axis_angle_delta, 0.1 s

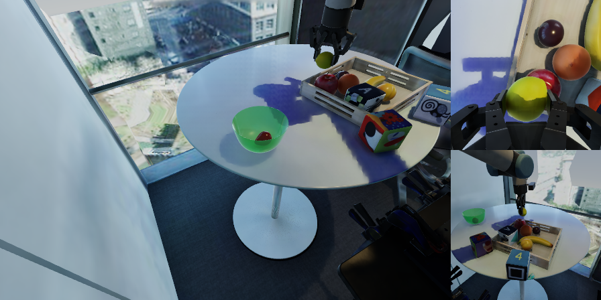R 666 -51 132, 6 -4 -100, -93 -38 -4, 47. Camera 150 525 463, 66 -24 -72, -42 -90 -9

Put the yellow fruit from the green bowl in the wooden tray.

position: 0.3 -8.6 -1.5; rotation: 0.19 0.25 -0.95 7.6; gripper: 0.8
